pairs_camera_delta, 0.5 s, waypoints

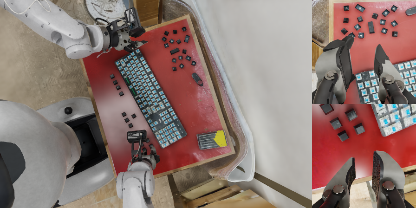R -26 192 949, 13 -19 97, 98 -12 -16, 20. L -48 -238 875, 79 -18 58, 28 96 -8, 23. Camera 1068, 0 -7 -100

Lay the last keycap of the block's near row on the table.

R: position x=+81 y=+13 z=-40 rotation rx=+18.8 ry=+6.4 rz=+26.9 grip=-1 | L: grip=-1
